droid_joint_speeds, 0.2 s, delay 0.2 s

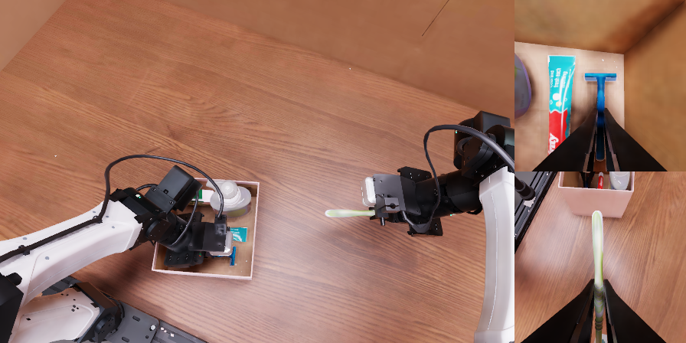R joints 5 120 112 -93 -28 -112, 352 -142 178, -20 45 -87, 91 41 0, 12. L joints -12 85 32 -32 29 55, 185 124 24, -3 -49 -87, -93 -30 21, 9. Camera 152 -3 760, 31 13 -94, 39 -92 0

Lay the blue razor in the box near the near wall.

[0.00, 0.00, 0.00, 0.00, 0.00, 0.00, 1.00, -0.01, -0.05, -0.03, 0.02, -0.04, -0.01, 0.68]
